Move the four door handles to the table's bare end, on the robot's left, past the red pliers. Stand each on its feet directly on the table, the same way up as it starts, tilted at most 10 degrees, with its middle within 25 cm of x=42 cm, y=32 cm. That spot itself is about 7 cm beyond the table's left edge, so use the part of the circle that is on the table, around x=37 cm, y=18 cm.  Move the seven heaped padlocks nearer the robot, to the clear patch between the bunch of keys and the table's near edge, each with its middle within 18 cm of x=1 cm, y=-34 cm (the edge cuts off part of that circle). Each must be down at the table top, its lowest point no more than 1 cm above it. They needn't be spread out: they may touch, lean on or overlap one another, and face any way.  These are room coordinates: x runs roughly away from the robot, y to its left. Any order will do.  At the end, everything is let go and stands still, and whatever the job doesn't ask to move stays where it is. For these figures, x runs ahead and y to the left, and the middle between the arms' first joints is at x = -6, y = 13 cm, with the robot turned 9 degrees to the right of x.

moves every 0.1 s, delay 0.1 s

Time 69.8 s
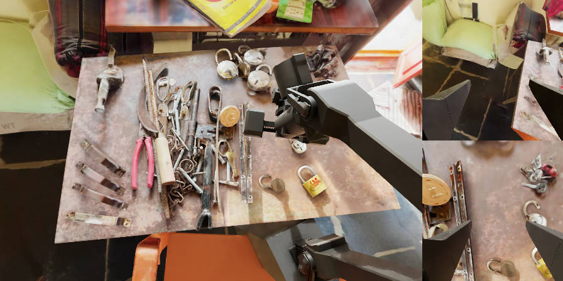C570 R540625313502597525600501491079 L378570247468564570591500541086

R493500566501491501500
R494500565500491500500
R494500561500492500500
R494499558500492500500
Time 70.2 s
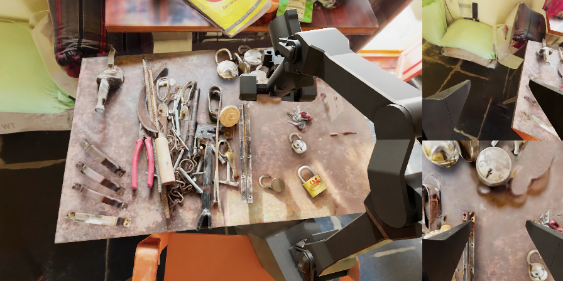C570 R538625336499597525600501502079 L378570247468564570591500541086

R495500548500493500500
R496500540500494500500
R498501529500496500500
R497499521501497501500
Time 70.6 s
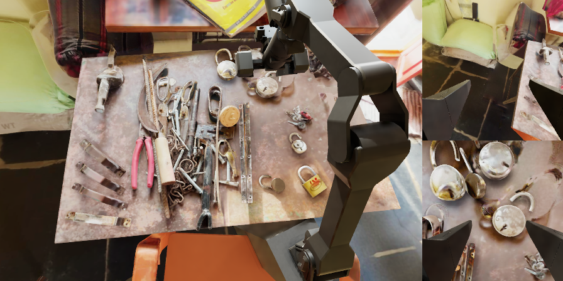C570 R537626352497597524600501510079 L378570247468564570591500541086

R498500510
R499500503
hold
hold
